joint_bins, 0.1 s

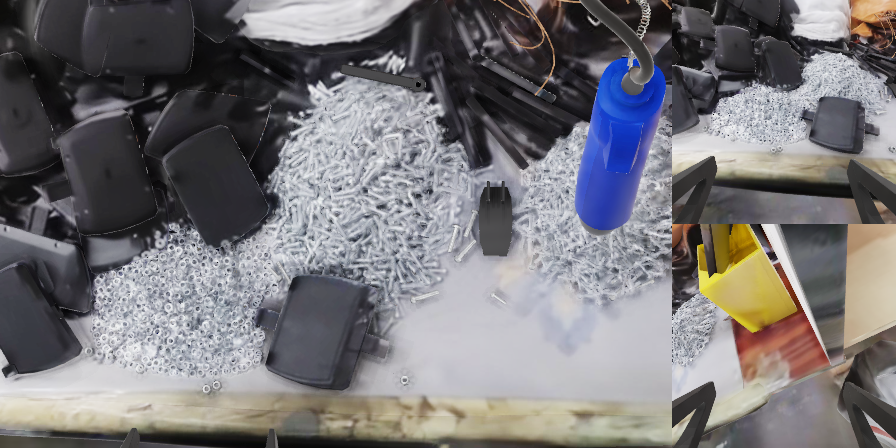R joints -8 -7 -10 -114 -8 -17 70, 441 -238 65, 77 -1 -63, -33 -86 -39, 99. L joints -3 -5 1 113 6 2 -42, 439 224 63, 93 0 -36, 0 -100 2, 99. Camera 306 11 1139, 27 11 -96, 3 -99 -10

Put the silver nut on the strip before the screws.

128 128 128 128 128 128 128 253 132 129 124 127 127 127 123 253
